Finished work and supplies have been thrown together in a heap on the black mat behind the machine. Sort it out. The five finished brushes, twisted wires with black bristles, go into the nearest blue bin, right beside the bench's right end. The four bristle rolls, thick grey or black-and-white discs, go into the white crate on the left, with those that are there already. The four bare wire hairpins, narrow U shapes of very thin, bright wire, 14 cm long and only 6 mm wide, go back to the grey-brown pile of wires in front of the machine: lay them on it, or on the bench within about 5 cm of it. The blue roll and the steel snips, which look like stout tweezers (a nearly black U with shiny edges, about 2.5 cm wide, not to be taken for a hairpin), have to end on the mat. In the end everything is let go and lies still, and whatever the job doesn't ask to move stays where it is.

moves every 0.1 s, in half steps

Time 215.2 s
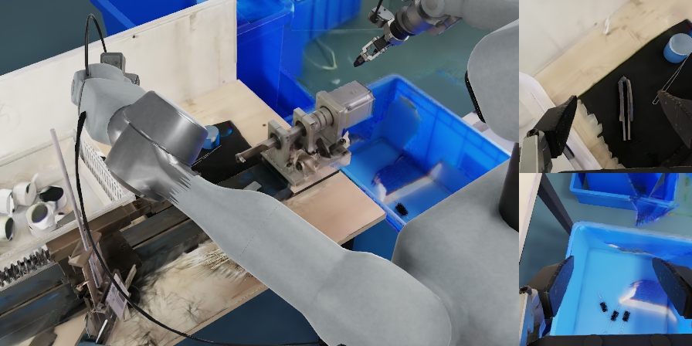C545 R572729573459583539573504568074e663646480 L441729512504581559599504489074e471631389

L590588528505552497500e505578541
L590590505499550496500e507574535
L579582491497544495500e508566529
L558566485497534497500e507552521
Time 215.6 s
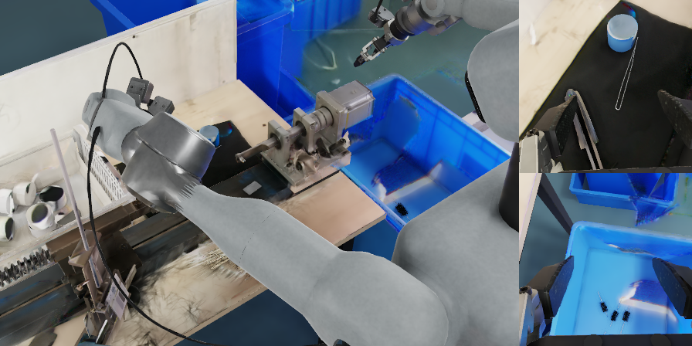C545 R573729573460583539574504568074e663646480 L460745512526581553589501455074e472644396

L533540486498520499500e504530509
L511514497500506500500e501510502
hold
hold
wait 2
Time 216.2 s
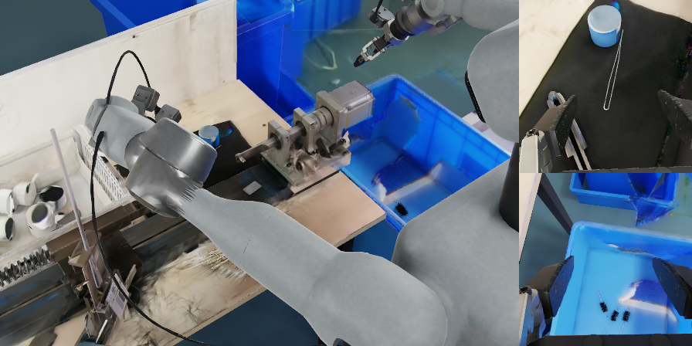C545 R573729573460583539574504568074e663646480 L462749511529581551587501450074e473648397

L513514512500500500463
L524528525500500500463
L531538530500500500474
L527536530500500500492
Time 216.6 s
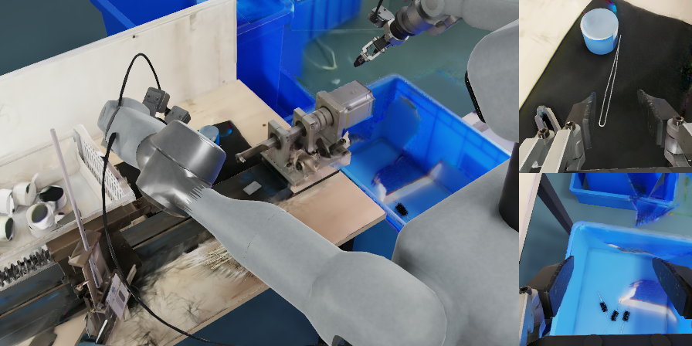C545 R573729573460583539574504568074e663646480 L467754516529581551586501450039e476652401

L525534530
L525532530
L514522516
L506522510
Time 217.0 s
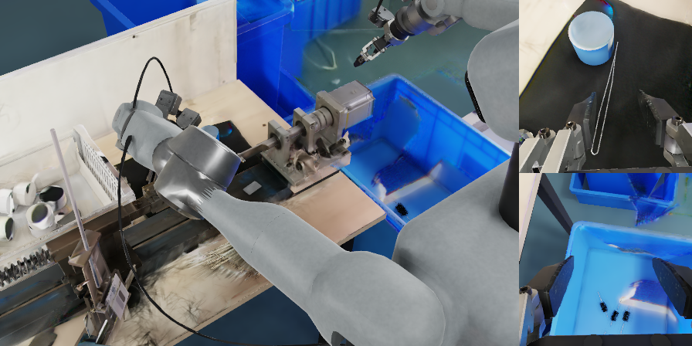C545 R573729573460583539574504568074e663646480 L471760521529581551586501450038e480659406

L500524508e507538504
L506526510e509540505
L507518510
L504514507
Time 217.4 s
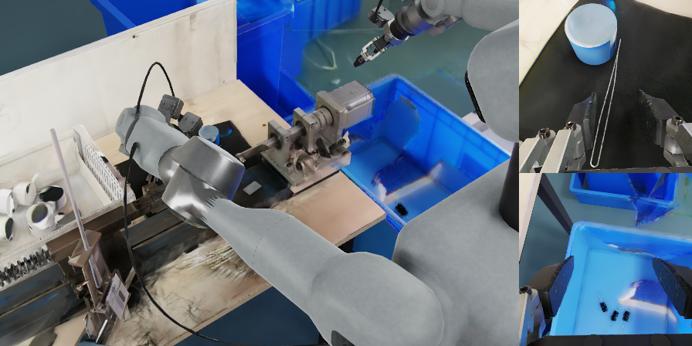C545 R573729573460583539574504568074e663646480 L472764523529581551586501450038e482665407

L499514502
L498516499
L498516499
L498514499
